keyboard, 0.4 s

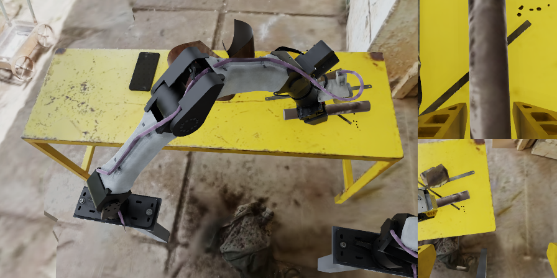R 414 410 324, 10 89 45, 98 0 -20, 94. L 236 709 422, 53 85 3, 5 1 -100, 37. Camera 728, -8 89 44, 100 9 0

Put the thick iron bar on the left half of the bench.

R> a1 f2 w1 q1 x1 L> x37
